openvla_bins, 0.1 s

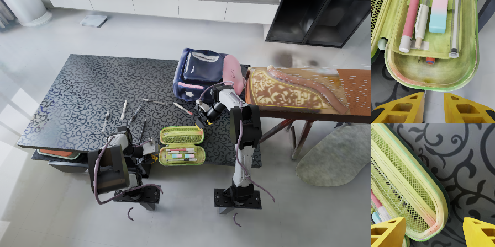R 86 10 1016, -49 61 62, 63 -24 74, 54. L -149 161 951, 70 31 65, 13 84 -53, 16. Camera 936, -1 -52 -86

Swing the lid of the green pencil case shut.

128 128 128 128 128 128 146 128 128 128 128 128 128 41
